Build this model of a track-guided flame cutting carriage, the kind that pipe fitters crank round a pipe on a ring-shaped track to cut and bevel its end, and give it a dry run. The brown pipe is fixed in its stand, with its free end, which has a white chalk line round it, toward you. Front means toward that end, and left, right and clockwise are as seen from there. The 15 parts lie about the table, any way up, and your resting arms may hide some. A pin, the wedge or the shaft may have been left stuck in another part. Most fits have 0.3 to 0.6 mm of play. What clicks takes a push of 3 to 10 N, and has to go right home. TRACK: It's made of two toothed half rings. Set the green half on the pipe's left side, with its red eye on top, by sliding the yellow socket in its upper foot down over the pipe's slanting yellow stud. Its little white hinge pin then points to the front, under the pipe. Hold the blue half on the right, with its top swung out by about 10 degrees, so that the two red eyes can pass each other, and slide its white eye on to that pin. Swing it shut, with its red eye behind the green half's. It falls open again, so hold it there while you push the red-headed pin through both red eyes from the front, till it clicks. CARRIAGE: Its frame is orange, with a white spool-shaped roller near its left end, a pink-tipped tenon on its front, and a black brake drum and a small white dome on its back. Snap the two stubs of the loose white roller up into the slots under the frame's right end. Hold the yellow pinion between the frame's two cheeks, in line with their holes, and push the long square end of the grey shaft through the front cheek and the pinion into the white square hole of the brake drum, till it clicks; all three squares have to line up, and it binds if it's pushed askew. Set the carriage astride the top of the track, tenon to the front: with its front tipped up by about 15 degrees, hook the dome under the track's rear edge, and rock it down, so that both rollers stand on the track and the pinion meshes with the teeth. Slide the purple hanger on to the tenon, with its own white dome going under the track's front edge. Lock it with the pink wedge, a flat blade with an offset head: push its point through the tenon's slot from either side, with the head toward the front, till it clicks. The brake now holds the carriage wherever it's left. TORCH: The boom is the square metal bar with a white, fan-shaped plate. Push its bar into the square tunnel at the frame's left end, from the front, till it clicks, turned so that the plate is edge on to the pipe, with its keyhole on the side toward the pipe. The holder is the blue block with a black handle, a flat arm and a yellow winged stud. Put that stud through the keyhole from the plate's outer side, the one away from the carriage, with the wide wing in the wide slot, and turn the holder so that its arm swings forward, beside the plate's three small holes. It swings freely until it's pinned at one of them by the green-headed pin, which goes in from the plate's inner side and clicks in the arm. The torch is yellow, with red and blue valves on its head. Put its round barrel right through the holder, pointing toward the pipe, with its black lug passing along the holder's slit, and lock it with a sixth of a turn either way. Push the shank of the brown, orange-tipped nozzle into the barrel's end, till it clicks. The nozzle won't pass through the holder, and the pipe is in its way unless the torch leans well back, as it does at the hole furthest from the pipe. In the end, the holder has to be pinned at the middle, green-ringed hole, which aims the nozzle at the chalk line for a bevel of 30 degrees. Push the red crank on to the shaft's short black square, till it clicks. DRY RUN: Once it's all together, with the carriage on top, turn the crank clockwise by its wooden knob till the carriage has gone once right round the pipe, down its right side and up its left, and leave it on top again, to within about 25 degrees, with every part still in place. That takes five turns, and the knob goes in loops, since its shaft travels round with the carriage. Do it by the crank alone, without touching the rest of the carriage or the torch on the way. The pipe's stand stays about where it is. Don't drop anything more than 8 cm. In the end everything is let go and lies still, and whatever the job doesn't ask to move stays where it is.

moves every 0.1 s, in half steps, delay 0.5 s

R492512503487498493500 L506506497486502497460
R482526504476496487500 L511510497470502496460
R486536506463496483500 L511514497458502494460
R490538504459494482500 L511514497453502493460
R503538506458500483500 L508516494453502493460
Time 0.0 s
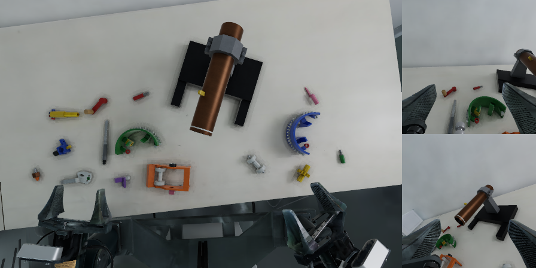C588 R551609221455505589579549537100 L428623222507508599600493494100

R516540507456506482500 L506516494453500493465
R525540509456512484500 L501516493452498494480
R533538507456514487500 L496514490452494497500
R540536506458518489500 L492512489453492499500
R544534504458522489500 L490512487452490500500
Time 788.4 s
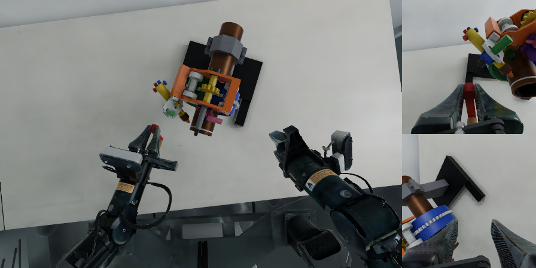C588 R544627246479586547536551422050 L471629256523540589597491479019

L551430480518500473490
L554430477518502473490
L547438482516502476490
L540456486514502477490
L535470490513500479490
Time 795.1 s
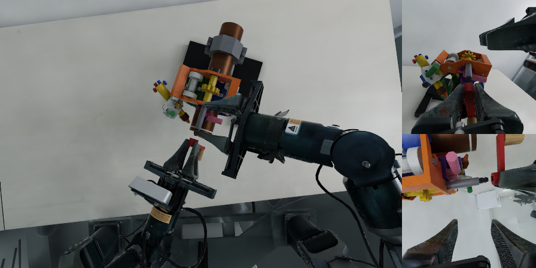C588 R499596257415548522468487406050 L495613248536511593590468469019

L501500504503500500490
L504502510507498501490
L503500508
L500498506
L499496504
L499496501
L499496501
L499496501
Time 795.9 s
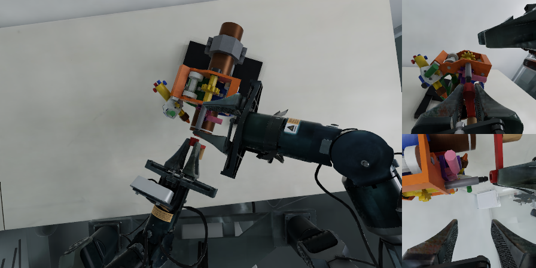C588 R498596257415548522468486406050 L496614249536510593590469469019

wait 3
L499500501501500507490
L499500501504500516490
L499500501507500521490
L497502500507498524490
L497502500504498518490
L497502500501498510490
L497504500
L499504499
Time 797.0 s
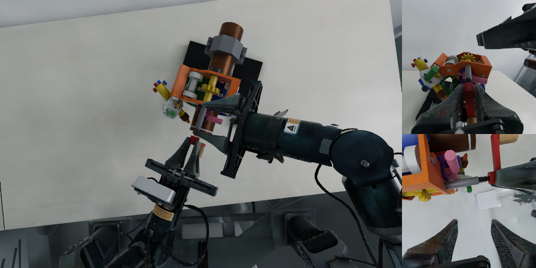C588 R498596257415548522468486406050 L496613249535508593591472468019

L499504499
L499504499
hold
hold
hold
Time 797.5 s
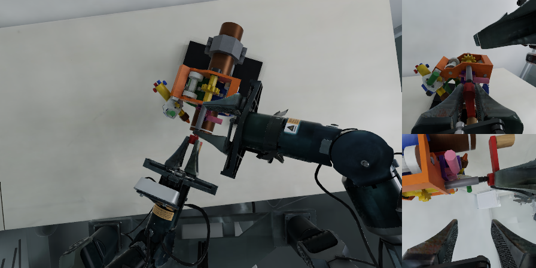C588 R498596257415548522468486406050 L495613250534508594593482468019

hold
L503502497500500503490
L504502496501500507490
L503502497
hold
hold
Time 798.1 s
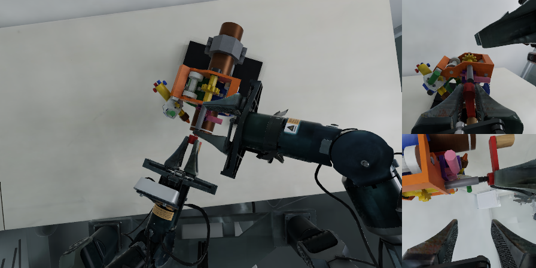C588 R498596257415548522468486406050 L495613250533509594593483468019

hold
L501498501
hold
L503498503
L503500506
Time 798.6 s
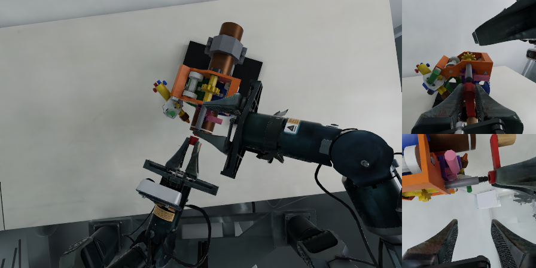C588 R498596257415548522468486406050 L495614249533509594594486468019

L501500507
L500500508
L503500508
L503500508
L503502508
L506502508
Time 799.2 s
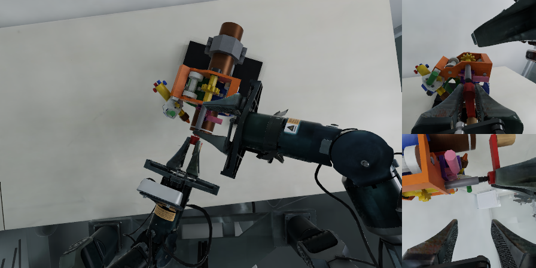C588 R498596257415548522468486406050 L496613249533509594594486468019

L504502507
L504500504
L503500503
hold
hold
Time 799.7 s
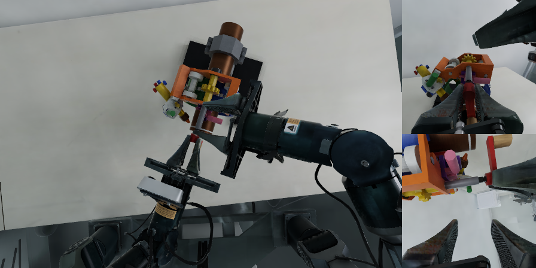C588 R498596257415548522468486406050 L496613251532509594594485469019

hold
hold
hold
hold
hold
L503500503500502500507
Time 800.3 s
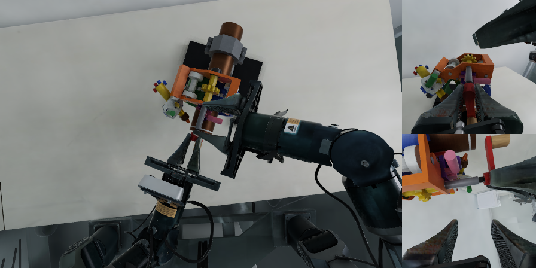C588 R498596257415548522468486406050 L496613251533509594594486469019

L504500507
L504500510
L506500511
L503502514
L501502516
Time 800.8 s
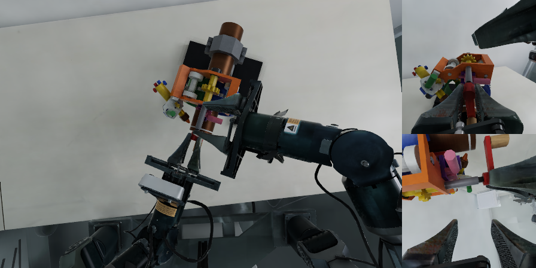C588 R498596257415548522468486406050 L496613252533509594594486468019

L501502518
L503502523
L503502525
L503502528
L503502525
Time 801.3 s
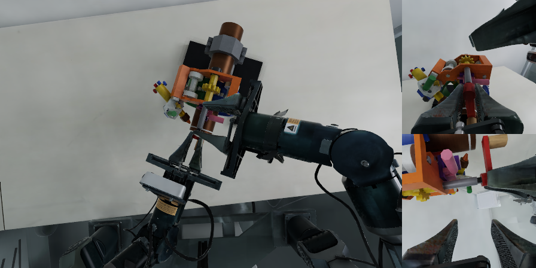C588 R498596257415548522468486406050 L497613252535509593593487466019

L503502525
L501502524503496497500
L500502523504496496500
L499502521504498501500
L499504521503500506500
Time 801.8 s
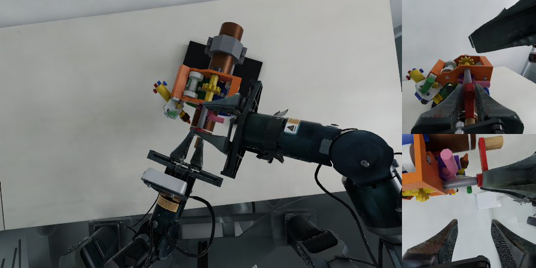C588 R498596257415548522468486406050 L498613254535509593593487466019

L497504520500500508500
L496504521496498507500
L494504520494496503500
L494504520493494499500
L496502518493490493500
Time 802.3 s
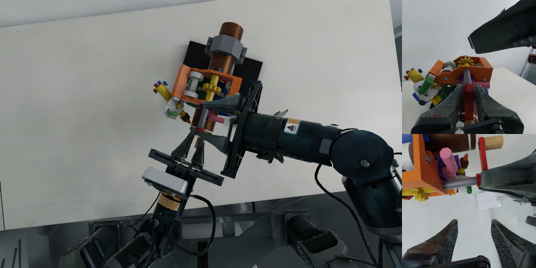C588 R498596257415548522468486406050 L499613254536508593593486465019

L496502518494490489500
L496500518499490490500
L497500517503492492500
L497502517503494497500
L496502516503498503500
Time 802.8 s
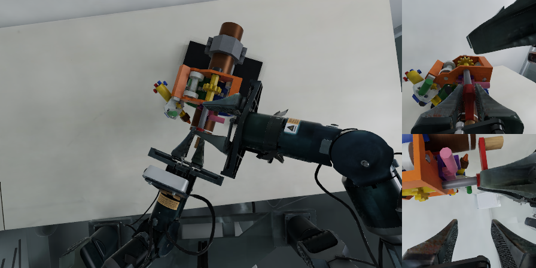C588 R498596257415548522468486406050 L499613255537509593593487465019

L494502511
L492504506
L492504503
L489504497
L489504492
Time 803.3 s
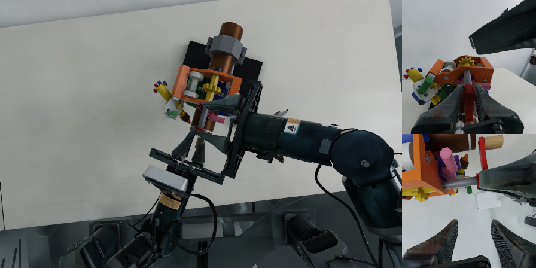C588 R498596257415548522468486406050 L499613255535509593593484467019

L487504490
L489504492
L490502493
L492502494
L492502494
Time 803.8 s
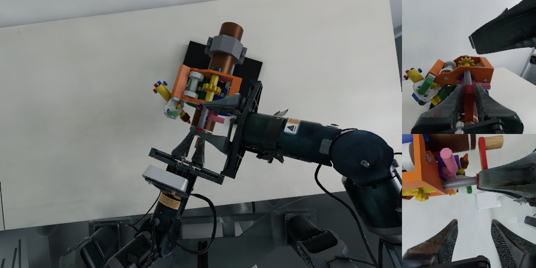C588 R498596257415548522468486406050 L499613255535508593593485466019

L492502494
L493502496
L496500496
L497500497
hold
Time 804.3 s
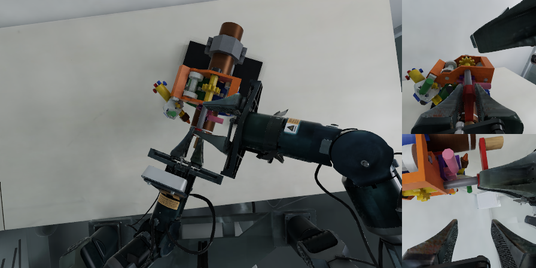C588 R498596257415548522468486406050 L498613255535508593593486467019

hold
hold
hold
hold
L501500504499502490500
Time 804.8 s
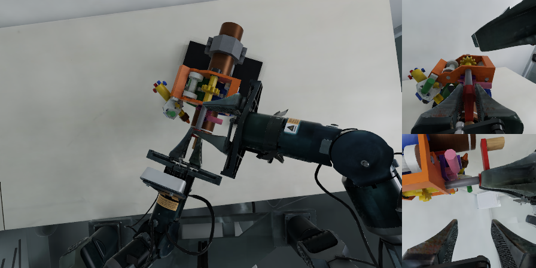C588 R498596257415548522468486406050 L497613254534508594593486467019

L503500508499504482500
L504500513499502482500
L507498516500502489500
L507500518
L508500523
L508500525
L507500530
